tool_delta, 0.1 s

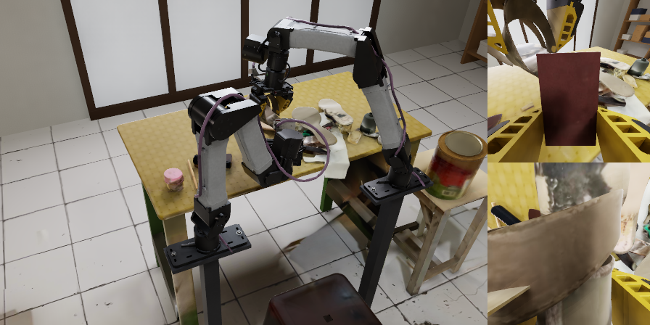R 78 713 1148, -12 99 -9, 86 15 48, 63. L 121 768 1062, 12 21 97, 99 -3 -11, 54. Camera 874, 0 62 78, 100 0 0

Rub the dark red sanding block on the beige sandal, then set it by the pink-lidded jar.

R507499494502501501460 L462494492500490508459
